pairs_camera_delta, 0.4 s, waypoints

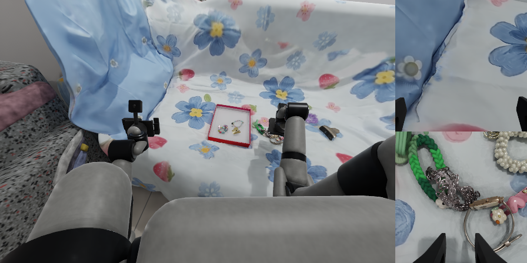R 374 1 739, 11 25 96, 97 19 -16, 23. L -219 -46 644, -2 -42 91, 100 -1 2, 89. Base. Camera 617, 1 -69 -72

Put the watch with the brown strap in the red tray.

R: position x=-2 y=+15 z=+10 rotation rx=-2.3 ry=-0.6 rz=+0.8 grip=+1 | L: position x=+0 y=+0 z=+0 rotation rx=+0.1 ry=+0.0 rz=+0.0 | base forward=+0 left=+0 turn_left=+0.0
